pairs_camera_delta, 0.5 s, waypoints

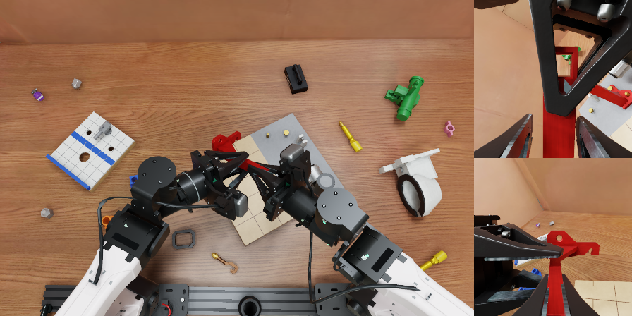R 34 21 644, -73 -55 41, 67 -49 56, 10. L 10 11 653, 84 -38 38, 8 79 61, 36. Camera 888, 0 -36 -93

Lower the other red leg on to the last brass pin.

R: position x=+1 y=-1 z=-3 rotation rx=+0.4 ry=-0.5 rz=+0.1 grip=-10 | L: position x=-32 y=+14 z=-15 rotation rx=+0.2 ry=+0.1 rz=+0.1 grip=+1
